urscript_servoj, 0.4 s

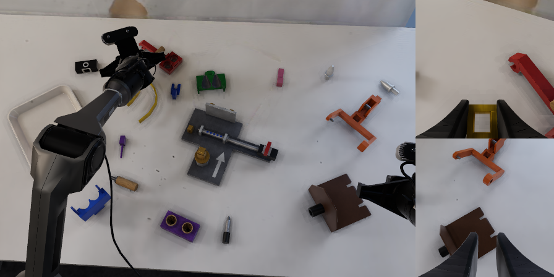R joints -10 49 -46 -1 55 0, 226 -316 246, 60 -8 -80, -11 -99 1, 16. L joints -17 138 -106 51 32 -75, 604 240 54, 66 28 -70, 38 -93 -1, 24. Camera -1 -14 873, 43 4 -90, 6 -100 -2
servoj([-0.1820, 0.8591, -0.7959, -0.0098, 0.9566, 0.0005]) # right
rq_move(215) # right
servoj([-0.2957, 2.4143, -1.8444, 0.8913, 0.5628, -1.3139]) # left
rq_move(194) # left

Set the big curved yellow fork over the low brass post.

rq_move(217) # right
servoj([-0.2954, 2.3902, -1.8527, 0.8655, 0.5809, -1.2923]) # left
rq_move(255) # left
